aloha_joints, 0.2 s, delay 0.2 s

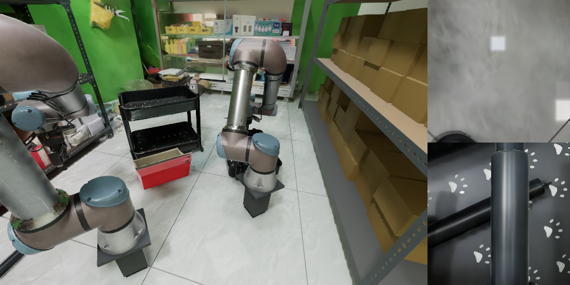R joints 48 -56 115 -148 -90 90, 490 -564 126, -1 0 -100, 75 -66 0, 28. L joints 97 -97 129 -121 -91 -82, 360 476 321, 0 -1 -100, -100 0 0, 87. Camera -499 191 835, 76 -38 -53, -44 -90 0
[1.694, -1.698, 2.251, -2.118, -1.583, -1.437, 0.99, 0.834, -0.980, 2.000, -2.589, -1.567, 1.572, 0.32]

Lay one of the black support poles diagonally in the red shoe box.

[1.694, -1.698, 2.251, -2.118, -1.583, -1.437, 1.00, 1.046, -1.067, 2.067, -2.574, -1.566, 1.672, 0.00]
